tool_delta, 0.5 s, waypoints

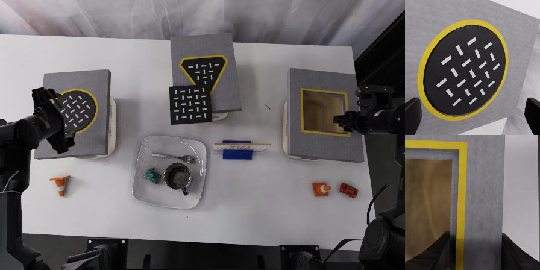R 429 693 243, 1 95 32, 99 2 -10, 45. L -383 631 242, -12 84 53, -21 -54 81, 100. Camera 859, -1 96 29, 100 1 0

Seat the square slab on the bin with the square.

R505505496497503501455 L500500500500500500499
